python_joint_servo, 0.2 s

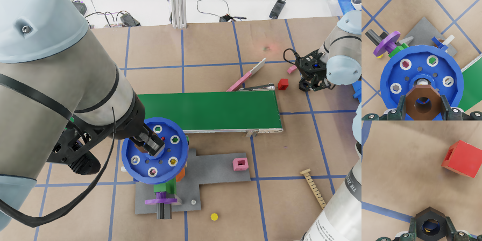R joints 69 -54 93 -130 -90 -131, 660 -481 16, 0 0 -100, 94 33 0, 38. L joints -113 -78 -98 -89 85 -159, 331 65 378, 2 -12 -99, 68 73 -7, 46. Camera 179 -22 807, 41 3 -91, -2 -100 -5
right.servo_j([1.209, -0.942, 1.616, -2.268, -1.567, -2.279])
right.gripper.move(0.038)
left.servo_j([-1.964, -1.360, -1.719, -1.560, 1.476, -2.772])
left.gripper.move(0.046)

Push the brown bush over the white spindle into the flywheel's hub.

right.gripper.move(0.000)
left.servo_j([-1.964, -1.359, -1.751, -1.528, 1.473, -2.774])
left.gripper.move(0.006)
